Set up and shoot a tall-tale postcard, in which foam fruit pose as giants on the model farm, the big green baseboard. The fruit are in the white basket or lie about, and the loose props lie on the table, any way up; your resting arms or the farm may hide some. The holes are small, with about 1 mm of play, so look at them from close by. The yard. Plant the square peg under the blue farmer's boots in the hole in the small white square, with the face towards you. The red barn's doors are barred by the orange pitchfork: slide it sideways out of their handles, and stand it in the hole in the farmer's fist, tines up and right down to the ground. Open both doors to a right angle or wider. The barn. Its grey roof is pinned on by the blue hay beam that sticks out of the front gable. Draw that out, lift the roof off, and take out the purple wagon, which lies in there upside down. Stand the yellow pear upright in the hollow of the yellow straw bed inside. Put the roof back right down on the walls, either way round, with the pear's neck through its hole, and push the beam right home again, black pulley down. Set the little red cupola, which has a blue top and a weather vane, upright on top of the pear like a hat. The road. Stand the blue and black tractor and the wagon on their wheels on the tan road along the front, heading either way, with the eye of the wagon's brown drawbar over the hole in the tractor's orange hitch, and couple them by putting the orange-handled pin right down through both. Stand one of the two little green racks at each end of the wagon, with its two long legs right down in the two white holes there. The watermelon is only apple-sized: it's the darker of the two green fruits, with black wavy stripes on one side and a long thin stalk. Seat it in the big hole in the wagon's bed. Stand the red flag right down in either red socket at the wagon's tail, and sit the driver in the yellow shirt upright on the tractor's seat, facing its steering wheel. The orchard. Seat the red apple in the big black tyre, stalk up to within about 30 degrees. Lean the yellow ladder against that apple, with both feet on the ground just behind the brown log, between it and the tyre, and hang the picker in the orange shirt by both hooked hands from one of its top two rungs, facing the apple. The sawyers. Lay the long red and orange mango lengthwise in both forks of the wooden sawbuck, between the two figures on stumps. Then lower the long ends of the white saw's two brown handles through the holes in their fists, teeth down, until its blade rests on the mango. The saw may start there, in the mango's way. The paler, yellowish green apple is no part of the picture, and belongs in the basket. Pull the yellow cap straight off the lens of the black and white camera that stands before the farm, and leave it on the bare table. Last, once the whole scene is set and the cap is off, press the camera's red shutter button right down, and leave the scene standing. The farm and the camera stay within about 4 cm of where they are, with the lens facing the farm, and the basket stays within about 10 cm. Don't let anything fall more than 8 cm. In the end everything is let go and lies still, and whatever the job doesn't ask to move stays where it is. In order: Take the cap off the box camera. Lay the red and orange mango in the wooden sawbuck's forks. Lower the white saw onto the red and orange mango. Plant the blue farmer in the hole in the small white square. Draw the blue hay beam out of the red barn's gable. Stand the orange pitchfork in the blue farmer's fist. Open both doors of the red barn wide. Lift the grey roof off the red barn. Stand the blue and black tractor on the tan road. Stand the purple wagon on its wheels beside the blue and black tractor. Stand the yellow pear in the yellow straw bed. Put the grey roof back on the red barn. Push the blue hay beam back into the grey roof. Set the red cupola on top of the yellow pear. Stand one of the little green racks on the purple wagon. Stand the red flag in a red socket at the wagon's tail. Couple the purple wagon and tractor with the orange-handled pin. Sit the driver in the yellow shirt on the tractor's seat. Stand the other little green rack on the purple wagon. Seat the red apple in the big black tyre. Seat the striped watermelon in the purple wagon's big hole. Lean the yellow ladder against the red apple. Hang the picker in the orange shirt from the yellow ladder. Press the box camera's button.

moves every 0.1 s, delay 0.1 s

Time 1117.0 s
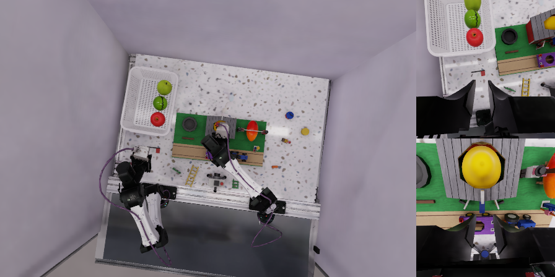C587 R519832257508589545600495492034 L432798243517564575597501476027

R495480497503501504500
R495480498503501504500
R494481499503501504500
R496486500503501503500
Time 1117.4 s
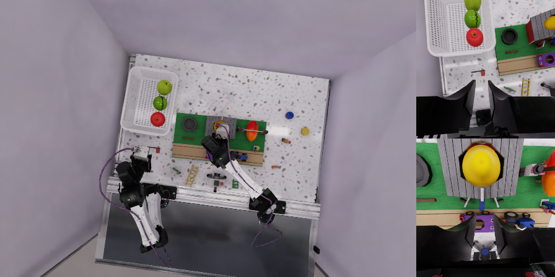C587 R519830256507588546600496491034 L432798243517564575597501476027

R498494500
R501502499
R501505499
R501505500
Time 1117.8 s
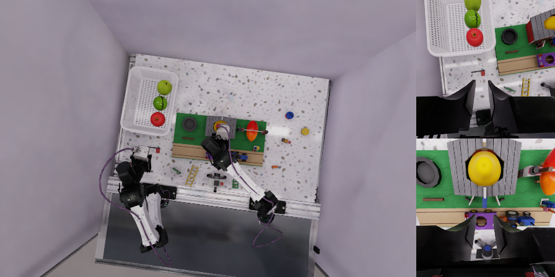C587 R518826257505587548600500490034 L432798243517564575597501476027

R501505500
R500505500
R501505500
R501505500
R500505500
R500505500
R500505500
R500489500499500500527
R500474500499500500527
R514465515497501500520
